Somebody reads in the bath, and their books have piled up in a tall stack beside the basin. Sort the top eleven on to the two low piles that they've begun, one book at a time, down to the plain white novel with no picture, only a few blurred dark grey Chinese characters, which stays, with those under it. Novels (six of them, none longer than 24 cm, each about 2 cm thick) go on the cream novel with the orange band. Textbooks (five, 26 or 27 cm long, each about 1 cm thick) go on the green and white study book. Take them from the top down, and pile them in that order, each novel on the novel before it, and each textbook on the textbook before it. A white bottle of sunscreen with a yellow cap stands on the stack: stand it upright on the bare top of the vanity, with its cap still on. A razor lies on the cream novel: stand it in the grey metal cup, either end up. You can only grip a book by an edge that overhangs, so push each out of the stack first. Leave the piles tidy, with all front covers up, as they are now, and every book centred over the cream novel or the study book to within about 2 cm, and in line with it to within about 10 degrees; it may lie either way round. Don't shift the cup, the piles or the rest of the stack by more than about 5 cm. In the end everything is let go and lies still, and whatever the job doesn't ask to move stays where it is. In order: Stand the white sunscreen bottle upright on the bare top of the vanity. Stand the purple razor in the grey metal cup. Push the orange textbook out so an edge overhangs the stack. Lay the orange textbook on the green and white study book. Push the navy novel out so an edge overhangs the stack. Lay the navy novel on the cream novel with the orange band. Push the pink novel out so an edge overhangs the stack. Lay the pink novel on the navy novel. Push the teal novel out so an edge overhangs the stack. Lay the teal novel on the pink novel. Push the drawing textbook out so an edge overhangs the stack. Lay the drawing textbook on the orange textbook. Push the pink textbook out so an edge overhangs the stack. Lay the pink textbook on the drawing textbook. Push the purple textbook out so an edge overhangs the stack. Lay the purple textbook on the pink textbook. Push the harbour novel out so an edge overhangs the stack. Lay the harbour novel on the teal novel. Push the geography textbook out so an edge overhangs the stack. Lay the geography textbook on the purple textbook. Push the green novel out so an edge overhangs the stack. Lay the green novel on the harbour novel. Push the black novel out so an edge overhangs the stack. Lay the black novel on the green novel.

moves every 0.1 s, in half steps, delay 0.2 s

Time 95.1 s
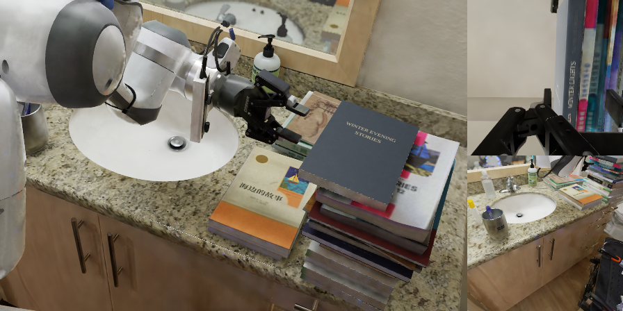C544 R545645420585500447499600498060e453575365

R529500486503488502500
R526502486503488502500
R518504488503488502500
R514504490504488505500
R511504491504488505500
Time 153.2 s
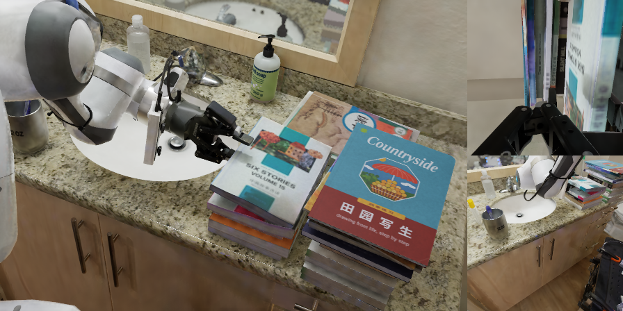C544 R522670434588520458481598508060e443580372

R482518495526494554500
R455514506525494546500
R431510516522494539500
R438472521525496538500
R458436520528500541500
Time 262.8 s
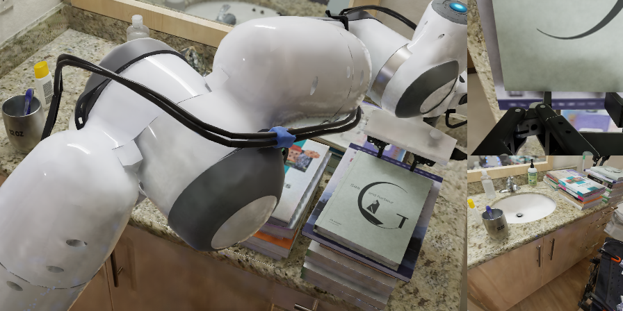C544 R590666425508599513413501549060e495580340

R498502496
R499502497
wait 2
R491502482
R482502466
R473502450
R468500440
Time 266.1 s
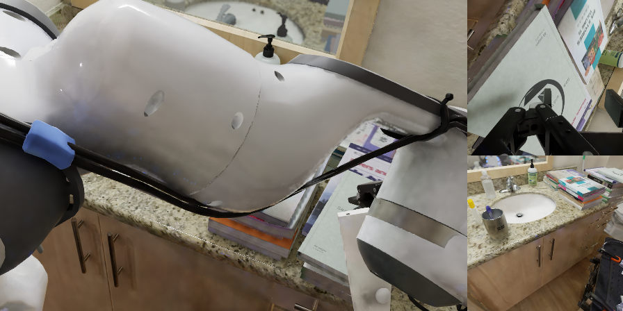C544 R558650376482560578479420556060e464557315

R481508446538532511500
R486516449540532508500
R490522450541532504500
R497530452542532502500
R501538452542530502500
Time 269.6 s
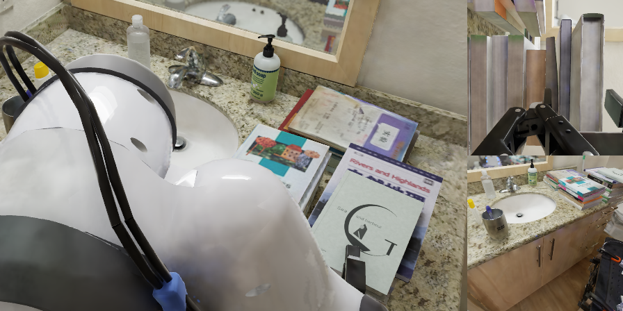C544 R559666373520501598500400501060e482565308

R495496497
R495496497
R495496497
R495496497
R497496498
R498496496
R498496496
R498496496
R499496497
R498496499
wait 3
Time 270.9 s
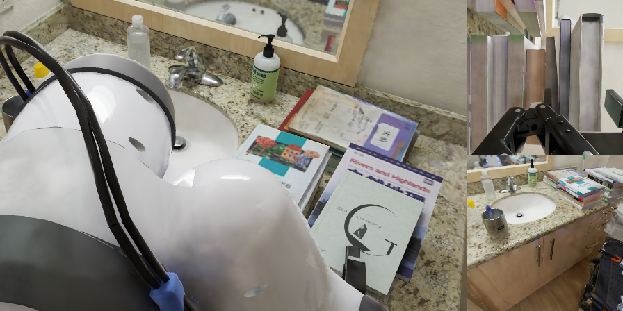C544 R559666372520501598500400501060e481565308

hold
R491500492502500501460
R487500484502500501460
R488498485503500499460
R492496487503502499460
R496496495501500498464
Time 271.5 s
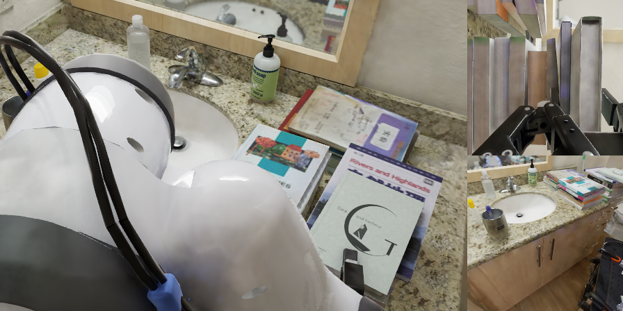C544 R558667371520501598500400501036e481564308

R497498498501500498474
R497504501498500499479
R497504501498500499479
R494480498501500498479
R492458497502500497490
R477430516
R465404537
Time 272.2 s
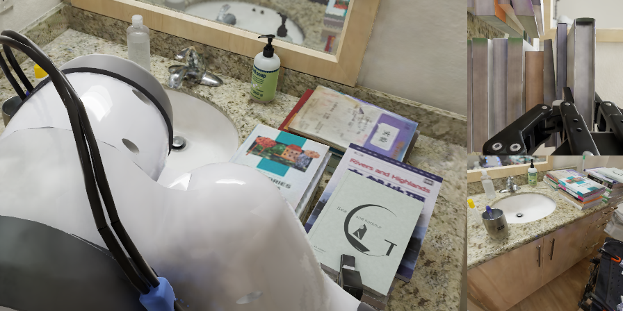C544 R557666370520500598500400500020e478563308

R455396559502498497490
R449398574501498498490
R450410580500498500490
R452424581496500502490
R453432579496500502490
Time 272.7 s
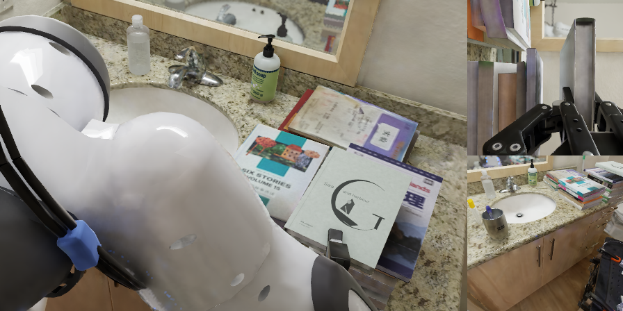C544 R549654378516501599500400501020e466558311

R454436578496500502490
R453448579496500502490
R451460583493500503490
R452472581493498503490
R452488581495498504490
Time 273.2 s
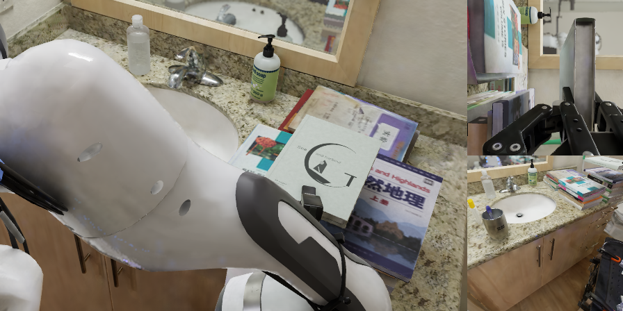C544 R539647391513506599502400506020e451555315

R455498581495500504490
R460508580496500502490
R466524576498500503490
R472532570
R482532558500500500490
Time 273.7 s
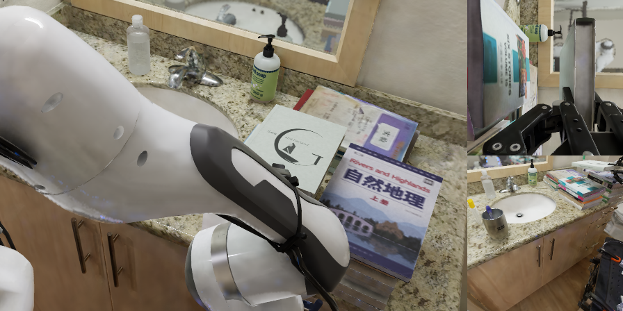C544 R528651404509513599505401512020e445555318

R497540547
R510540536
R519538530505504496490
R521532529505504496490
R523522530505504496490
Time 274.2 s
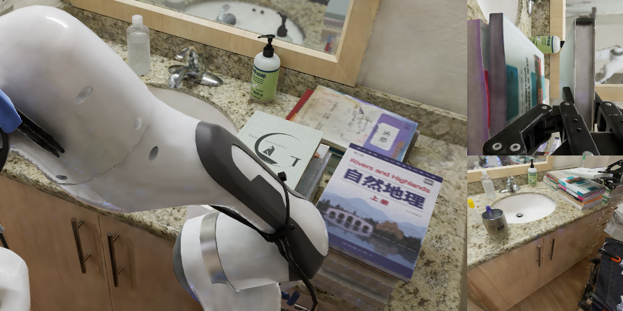C544 R522660409508515598506401515020e449555319

R525512531507502497490
R526506532508502496490
R526504532508502496490
R526502530508502496490
R524502528508502496490
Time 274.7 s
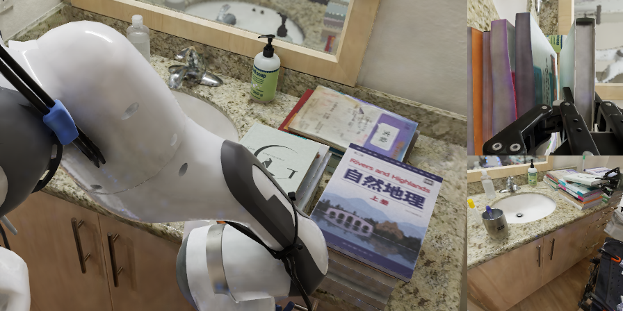C544 R522667410509516598507401516020e456556320

R524498528508502496490
R523496527508502496490
R522496525505502496490
R522494525505502496490
R520494523505502496490
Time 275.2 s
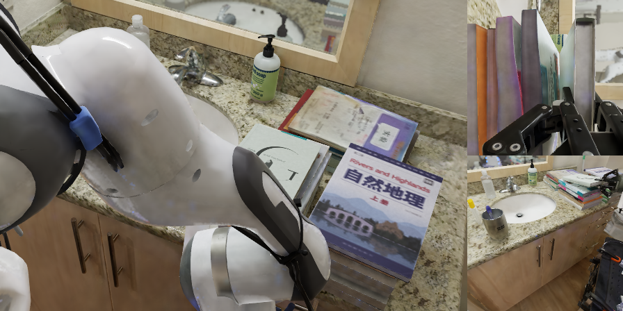C544 R523668410509515598506401515020e459557321

R520494523505502496490
R519494522
R515492517
R509492508
R503494502
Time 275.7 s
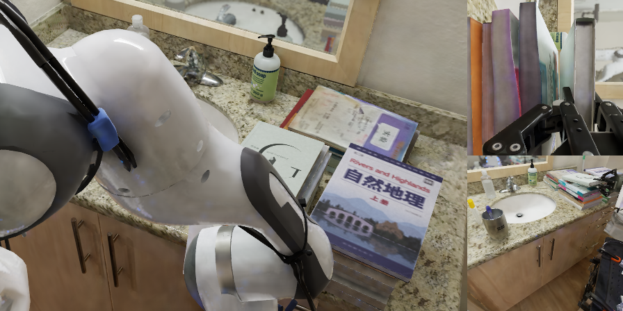C544 R525668413510514599505401513020e461557322

R499494497
R498496496
R498496496
R498496496
R495496497
R495496497
R495496497
R495496497
R495496497
R495496497
R495496497
R494498498
R496498499
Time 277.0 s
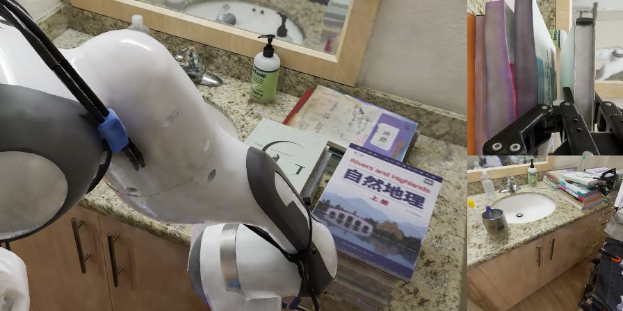C544 R526668413510513599505401513020e462558322

hold
hold
hold
hold
R501490506494500498539
R502480511486498495539
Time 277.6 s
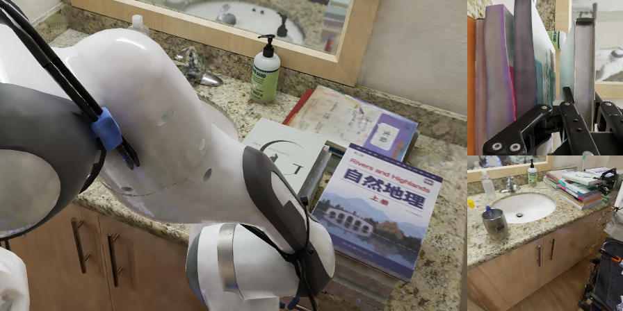C544 R525667413510513599504401513020e460557322

R503484509473498496539
R503494507460498499530
R502506504447500503520
R500514500442500504511
R502518487442500504500
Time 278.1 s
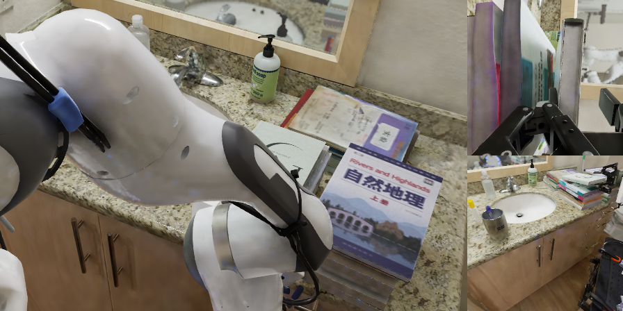C544 R525664415509524597503403524058e453556321

R504520476447500503500
R507520454457502502500
R508522435466504501500
R508496424467504502500
R505468414464504502500
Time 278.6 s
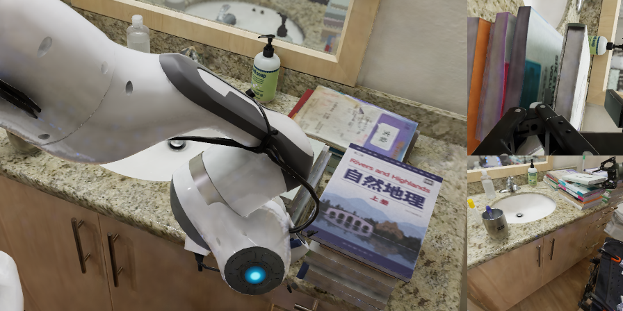C544 R524665412507548587504412548060e439555319

R541440433458502498500
R574424458457502492500
R598438487460502487500
R614462510467502488500
R621486522471502490500
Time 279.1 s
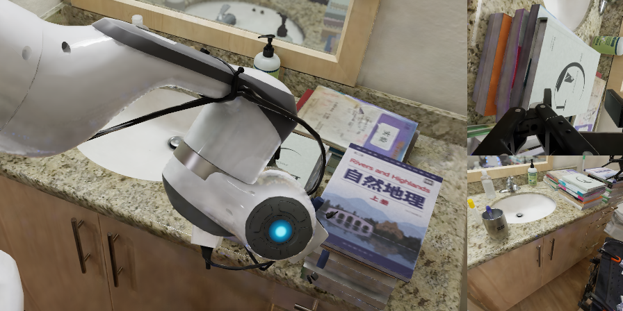C544 R528653403505564576502423564060e430556316

R600510520477502494500
R607516524479502495500
R613514526478500493500
R624508531477500491500
R606508529483500493500
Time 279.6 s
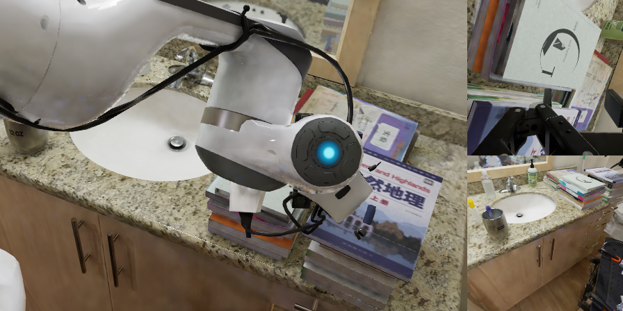C544 R540647405508573568498432573060e436555318

R611510532483500493500
R618512529481498492500
R630512530478498490500
R612512528484500492500
R615522523485500490500
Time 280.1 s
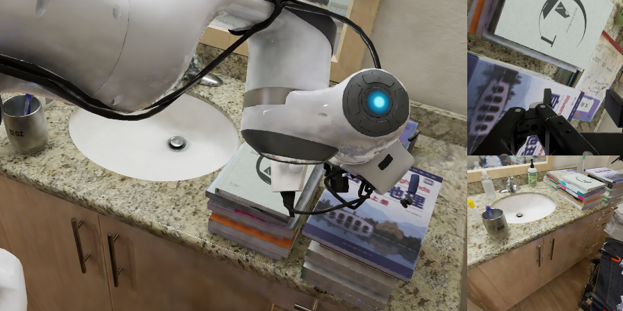C544 R554645409509580559493441581060e448555321

R620532516485498490500
R630538511481496489500
R610534512487498491500
R612544513483498489500
R615554513479496488500
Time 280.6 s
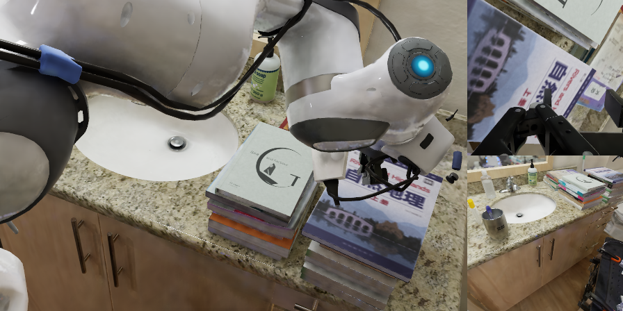C544 R568646410512585551489450586060e460557323

R613556512477496487500
R613550533471492483500
R611542554466490479500
R604530575460488477500
R596522590457488478500
